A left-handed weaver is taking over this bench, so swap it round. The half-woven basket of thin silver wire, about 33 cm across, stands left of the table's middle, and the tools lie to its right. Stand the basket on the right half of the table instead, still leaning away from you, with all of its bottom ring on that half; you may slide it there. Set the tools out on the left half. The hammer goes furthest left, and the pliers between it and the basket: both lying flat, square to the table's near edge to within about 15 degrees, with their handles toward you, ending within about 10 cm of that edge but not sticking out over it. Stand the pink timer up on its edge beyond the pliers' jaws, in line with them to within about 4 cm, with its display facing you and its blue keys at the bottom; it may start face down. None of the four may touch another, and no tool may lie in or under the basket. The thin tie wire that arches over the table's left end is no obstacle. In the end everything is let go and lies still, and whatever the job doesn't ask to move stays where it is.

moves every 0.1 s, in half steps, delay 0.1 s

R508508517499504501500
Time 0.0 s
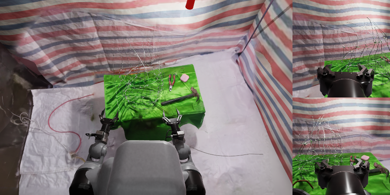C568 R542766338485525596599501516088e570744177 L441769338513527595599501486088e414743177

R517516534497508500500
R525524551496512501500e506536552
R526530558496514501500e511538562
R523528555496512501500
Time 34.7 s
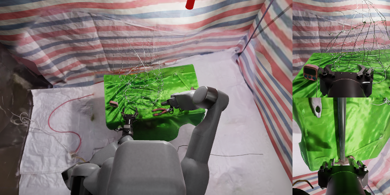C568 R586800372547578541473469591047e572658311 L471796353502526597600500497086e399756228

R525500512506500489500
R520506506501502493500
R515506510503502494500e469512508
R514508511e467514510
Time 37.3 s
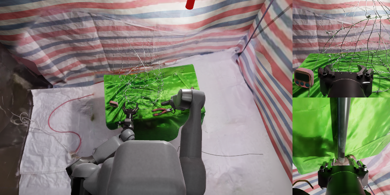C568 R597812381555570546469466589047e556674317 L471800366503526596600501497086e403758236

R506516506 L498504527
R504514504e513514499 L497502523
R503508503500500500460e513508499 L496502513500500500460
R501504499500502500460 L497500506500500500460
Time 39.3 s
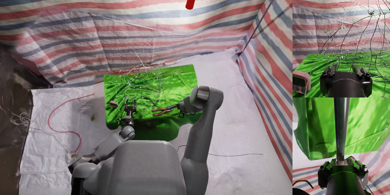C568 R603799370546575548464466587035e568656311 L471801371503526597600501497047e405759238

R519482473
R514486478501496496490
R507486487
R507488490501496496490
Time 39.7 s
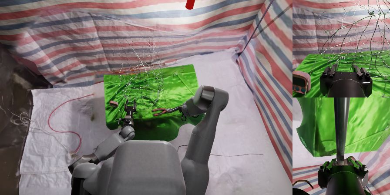C568 R605797365545574550461466586035e571653310 L471801371503526597600501497047e405759238

R509488492503496494490
R510488490504494493490
R509490489503494494490
R509490489501496493490e487498504
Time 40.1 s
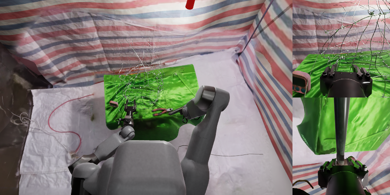C568 R606796363546572552458466584035e571652309 L471801371503526597600501497047e405759238

R507490496503498494490e484498504
R501492501
R501496501
R501496501
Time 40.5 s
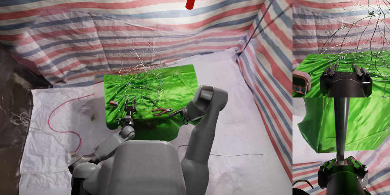C568 R607795361546571553456466583035e570652310 L471801371503526597600501497047e405759238

R503496503
R503496503
hold
hold
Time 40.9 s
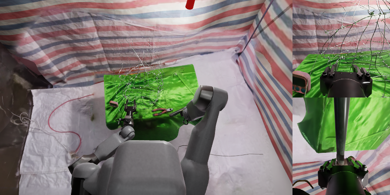C568 R607795362547570553456466583035e570652310 L471801371503526597600501497047e406759239

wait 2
L517500506
L532500513500504500490
L556498523500508500490
L573498529500512500490
L555498519501510499490
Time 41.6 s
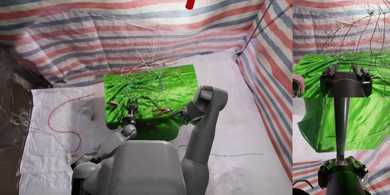C568 R607795362547570553456466583035e570652310 L479801375506526596600501494047e410760242

L552498519501508499490
L562500526500510500490
L558498522500510500490
L558498519500508500490
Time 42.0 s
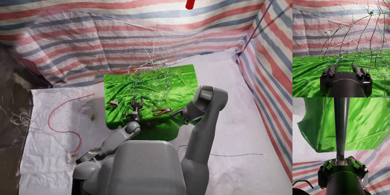C568 R607795362547570553456466583035e570652310 L488801379511526596599500488047e415761248

L566498525500510500490
L559496518500510500490
L558498516500508500490
L568500521501510499490
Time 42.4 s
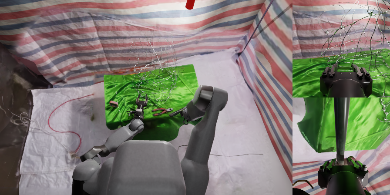C568 R607795362547570553456466583035e570652310 L496801382515526595599501484047e420762252

L559498515501510499490e521494538
L559498512500508500490e519492540
L569498516501510501490
L559498512500510500490
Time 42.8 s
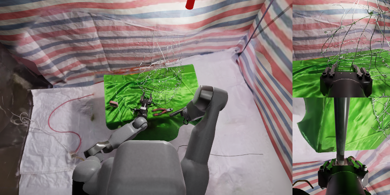C568 R607795362547570553456466583035e570652310 L509801387521526594598501478047e425761259

L562498509500510500490
L569498514500510500490
L561496508500510500490e522488537
L554498506500508500490e517486537
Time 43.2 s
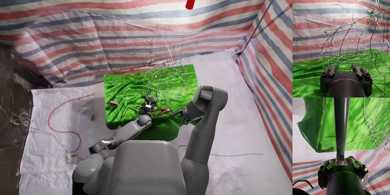C568 R607795362547570553456466583035e570652310 L520801388526527593596499473047e431760264

L551498509501508501490
L552496508501508501490
L544496505501506499490
L535496505501506499490
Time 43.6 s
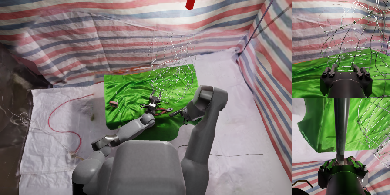C568 R607795362547570553456466583035e570652310 L526801390529527592595500470047e434758269

L530498505e507486530
L528498503e504484533
L528496503501506501490
L525496500
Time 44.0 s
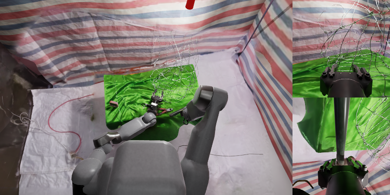C568 R607795362547570553456466583035e570652310 L531801392531526591595500468047e436757273

L524496502
L525498500500504500490
L520496500e503488523
L514496500501504501534e497488520
